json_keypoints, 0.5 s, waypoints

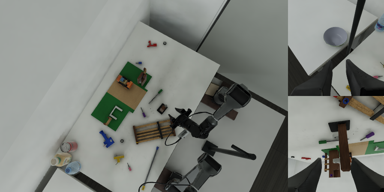R 209 -61 129, 68 -18 -71, 32 95 6, 46. L 124 449 259, 51 57 -64, 74 -67 -1, 21. Camera 291 131 1440, 8 -14 -99, -86 -50 0
{"right": {"points": [127.1, -38.9, 213.9, 198.5, -92.1, 127.0, 219.2, -30.0, 130.7]}, "left": {"points": [62.1, 381.1, 336.0, 138.8, 435.8, 258.8, 108.7, 463.2, 259.1]}}

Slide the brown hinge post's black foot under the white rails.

{"right": {"points": [129.1, -33.8, 168.7, 225.6, -84.7, 108.9, 237.7, -20.2, 109.5]}, "left": {"points": [62.2, 381.2, 336.0, 139.2, 435.5, 258.8, 108.3, 463.6, 259.2]}}
